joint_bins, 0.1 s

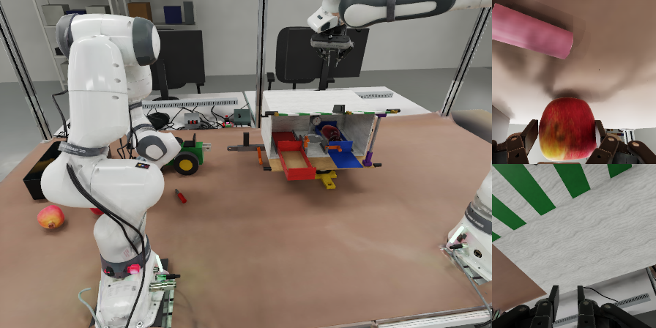R joints 30 1 17 -92 -30 99 -99, 505 -172 482, 43 -25 -87, 48 88 -1, 22. L joints -11 21 7 -143 58 119 15, 331 697 44, -29 79 -55, -93 -36 -2, 68. Camera -546 287 723, 84 -11 -53, -13 -99 1

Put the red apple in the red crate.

128 128 128 128 128 128 128 67 128 123 128 127 127 125 131 86
